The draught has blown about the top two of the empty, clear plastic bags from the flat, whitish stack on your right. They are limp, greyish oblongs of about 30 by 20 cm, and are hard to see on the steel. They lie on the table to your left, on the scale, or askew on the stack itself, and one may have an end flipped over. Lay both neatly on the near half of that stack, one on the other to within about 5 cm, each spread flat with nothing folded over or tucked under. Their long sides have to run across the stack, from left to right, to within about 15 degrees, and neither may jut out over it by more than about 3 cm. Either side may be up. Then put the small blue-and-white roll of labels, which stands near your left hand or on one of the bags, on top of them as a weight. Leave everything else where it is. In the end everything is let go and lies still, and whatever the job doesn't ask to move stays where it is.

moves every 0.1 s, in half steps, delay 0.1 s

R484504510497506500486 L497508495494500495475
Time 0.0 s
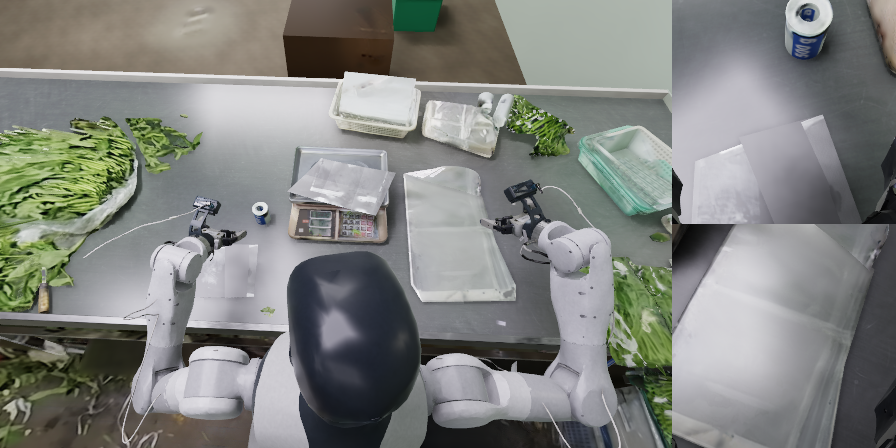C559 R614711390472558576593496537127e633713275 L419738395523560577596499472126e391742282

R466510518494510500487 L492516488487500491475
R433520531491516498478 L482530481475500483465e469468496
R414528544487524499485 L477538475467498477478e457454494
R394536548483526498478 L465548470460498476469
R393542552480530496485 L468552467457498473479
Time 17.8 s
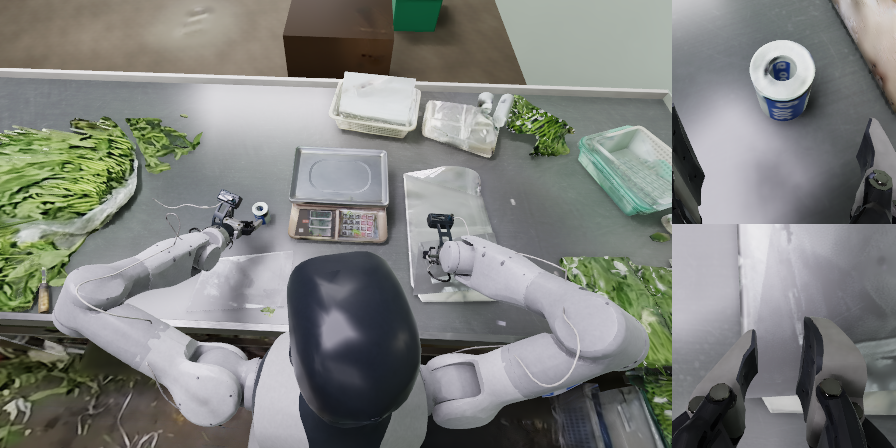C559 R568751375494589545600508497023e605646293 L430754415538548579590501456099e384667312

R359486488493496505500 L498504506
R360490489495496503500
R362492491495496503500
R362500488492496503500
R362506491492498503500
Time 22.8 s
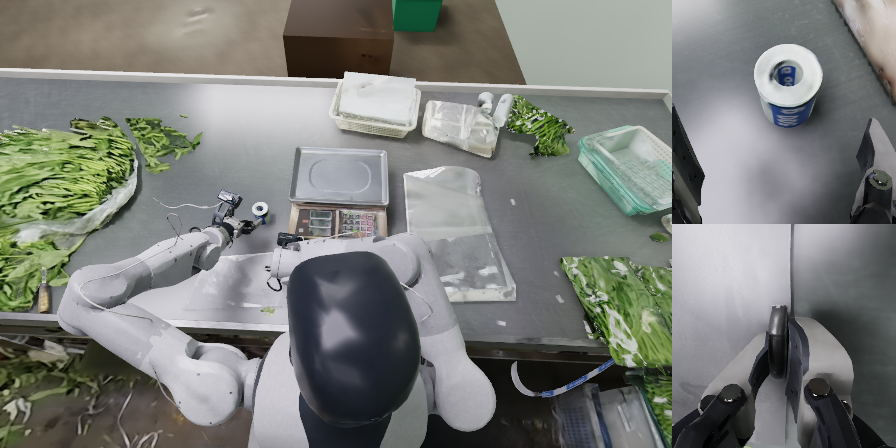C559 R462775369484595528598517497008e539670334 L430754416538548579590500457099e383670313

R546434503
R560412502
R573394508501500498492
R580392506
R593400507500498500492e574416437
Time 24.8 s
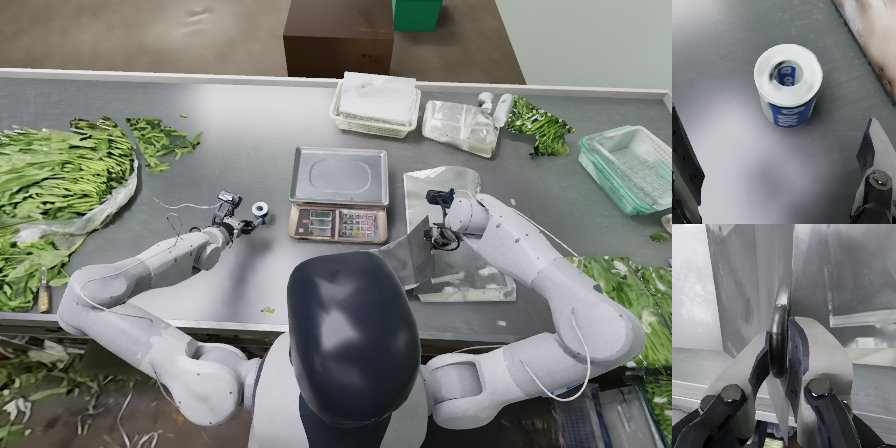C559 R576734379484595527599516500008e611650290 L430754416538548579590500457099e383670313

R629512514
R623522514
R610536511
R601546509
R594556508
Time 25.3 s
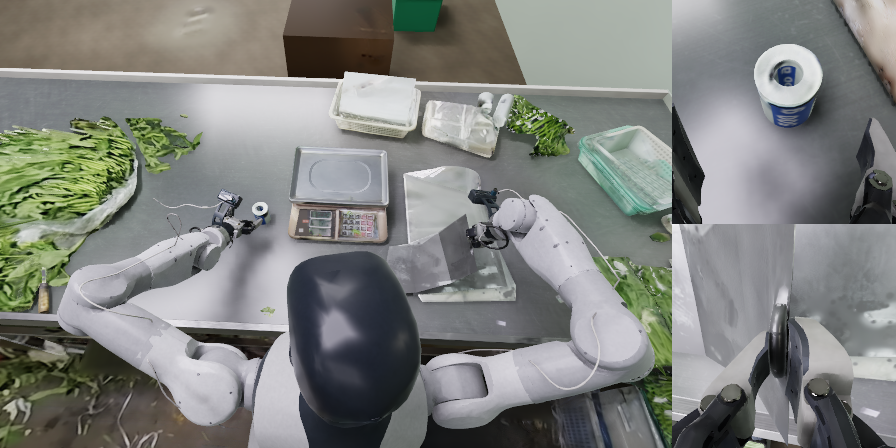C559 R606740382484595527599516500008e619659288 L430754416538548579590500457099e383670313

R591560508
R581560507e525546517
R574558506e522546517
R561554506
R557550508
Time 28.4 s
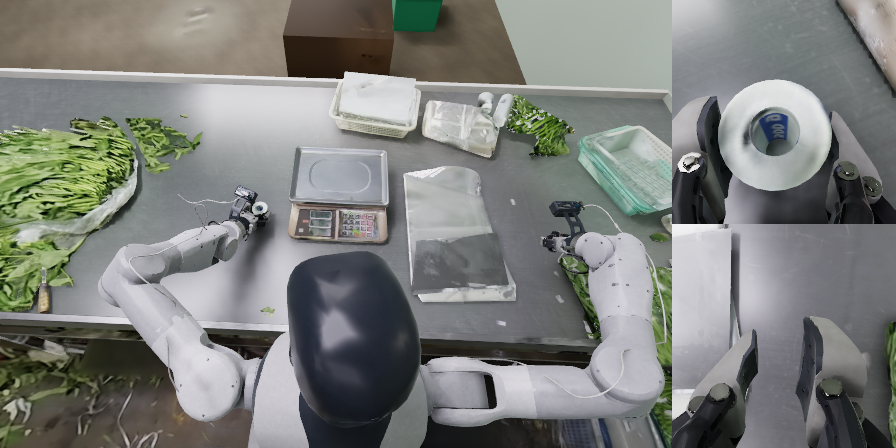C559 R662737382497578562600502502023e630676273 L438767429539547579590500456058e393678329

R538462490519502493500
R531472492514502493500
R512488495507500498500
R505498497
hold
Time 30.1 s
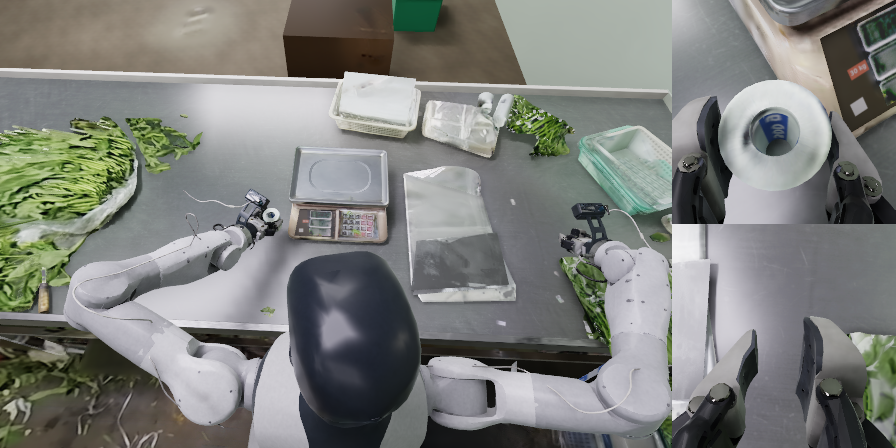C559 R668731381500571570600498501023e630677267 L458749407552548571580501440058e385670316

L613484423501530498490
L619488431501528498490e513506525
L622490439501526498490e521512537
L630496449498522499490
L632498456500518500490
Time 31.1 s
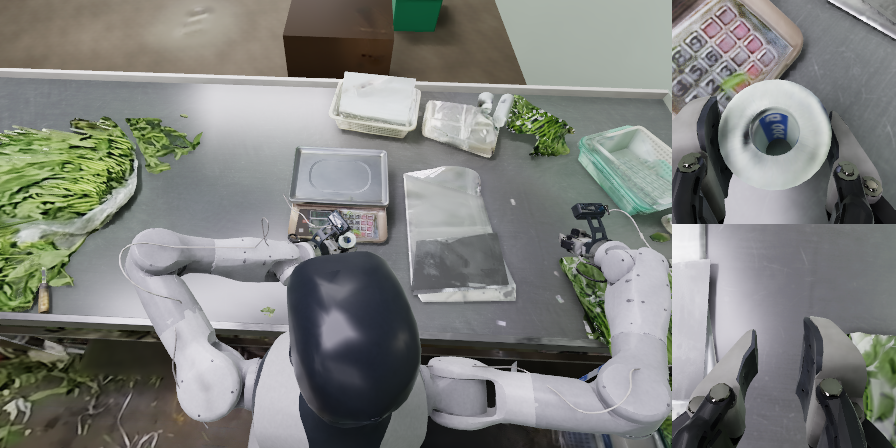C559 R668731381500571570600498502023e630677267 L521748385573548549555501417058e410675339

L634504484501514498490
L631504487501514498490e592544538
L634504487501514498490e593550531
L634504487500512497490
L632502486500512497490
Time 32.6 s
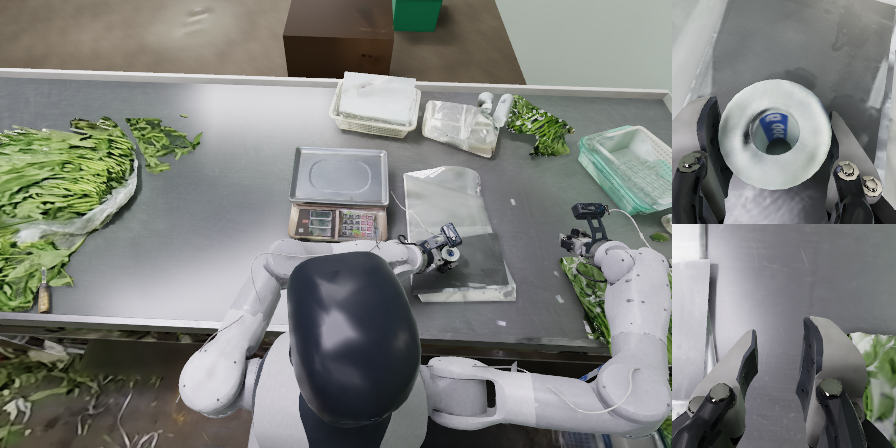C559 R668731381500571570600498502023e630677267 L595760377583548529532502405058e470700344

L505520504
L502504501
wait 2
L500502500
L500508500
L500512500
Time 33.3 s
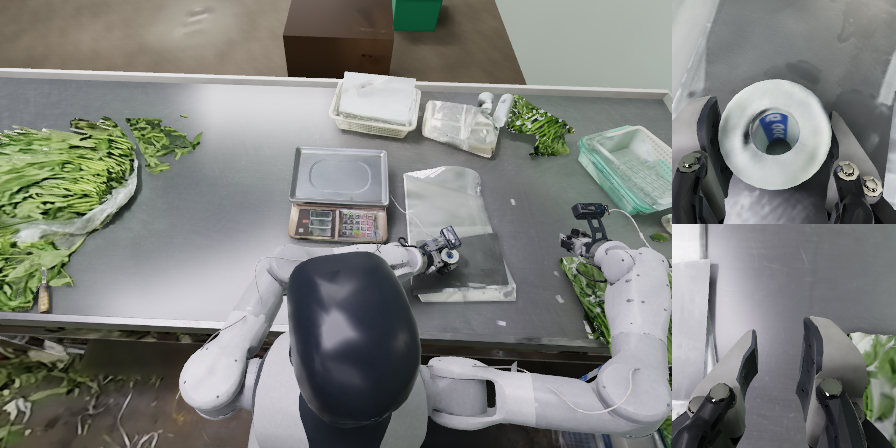C559 R668731381500571570600498502023e630677267 L596763378583548529532500405058e471705342

L500512500
L500512500
L500514500e497520497
L500500500
L500500500500500500490
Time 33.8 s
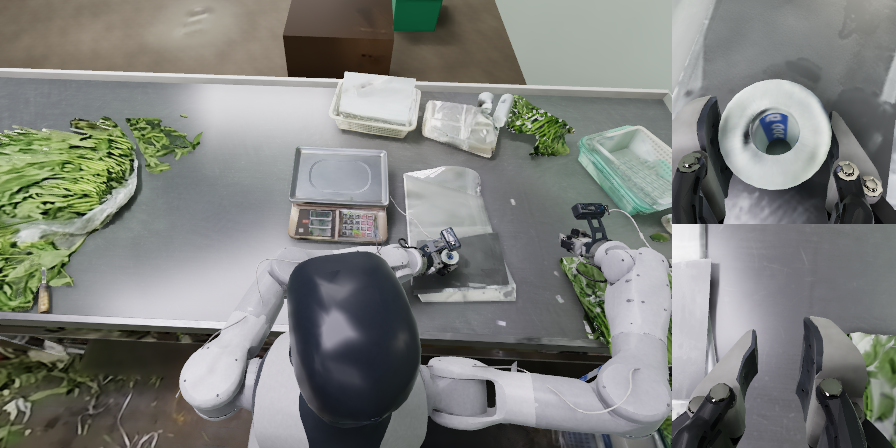C559 R668731381500571570600498502023e630677267 L596764378583547529532501405058e472707342

hold
hold
hold
hold
L500502500500500500532
L500502500500500500532
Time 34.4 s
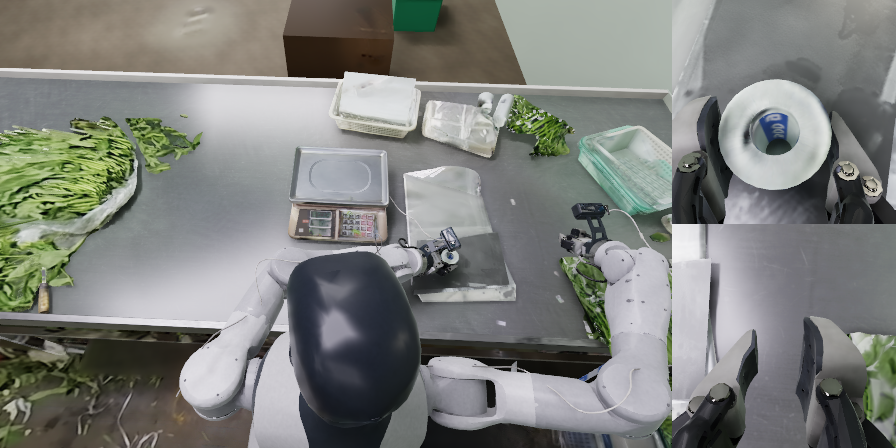C559 R668731381500571570600498502023e630677267 L596764378583547529532501405065e471707342

L500500500500500500525
L500500500500500500507
hold
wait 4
L484488494
L465476488
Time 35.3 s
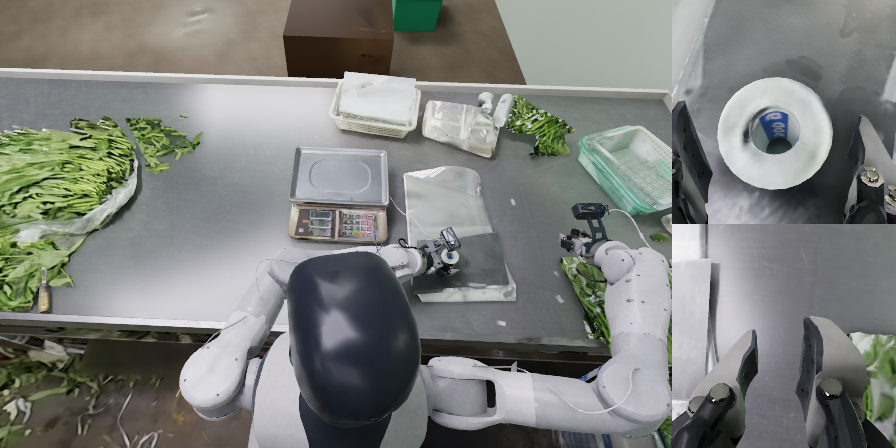C559 R668731381500571570600498502023e630677267 L595764377583547529532501405089e468706343

L436452479
L417438470
L397432469500498500500e380468528
L385436471500496500500e374476517
L386442472497494497500
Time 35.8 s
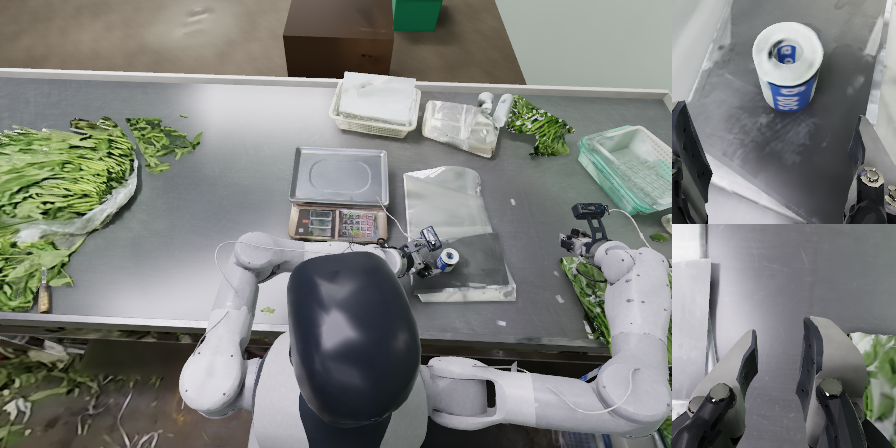C559 R668731381500571570600498502023e630677267 L572751372582548531535502406089e446699349

L391448476498492499500
L408458481500494500500
L424466484500496500500
L445476489e442498487
L461482493500496500500e460504489
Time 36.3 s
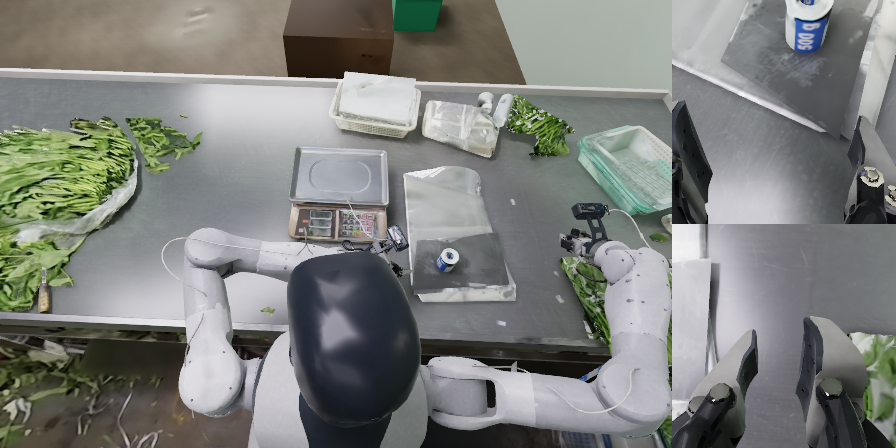C559 R668731381500571570600498502023e630677267 L551742368580548535539501408089e425694348

L483490495
L494496498
hold
hold
hold
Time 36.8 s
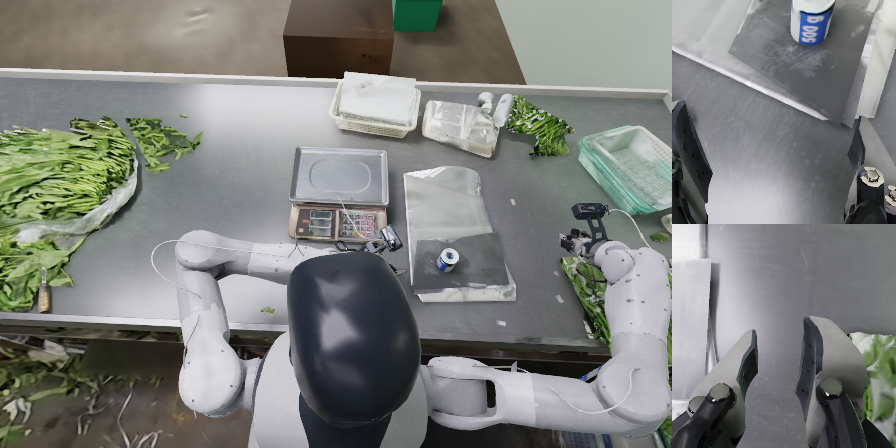C559 R668731381500571570600498502023e630677267 L548741368580548536540501409089e421694346

hold
hold
hold
hold
hold
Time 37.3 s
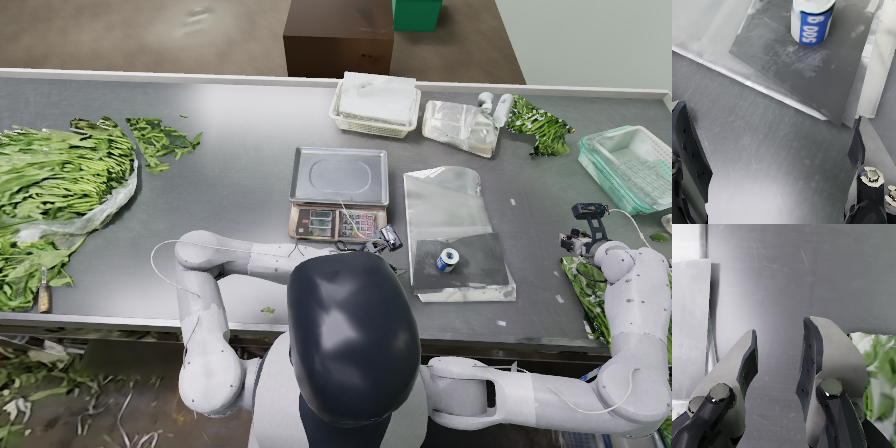C559 R668731381500571570600498502023e630677267 L548741368580548536541501409089e421694346

hold
hold
hold
hold
hold
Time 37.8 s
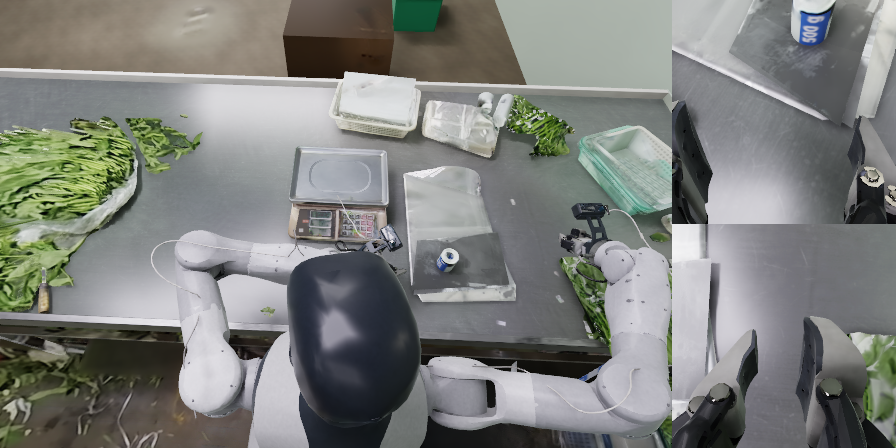C559 R668731381500571570600498502023e630677267 L548741368580548536541501409089e421694346

done
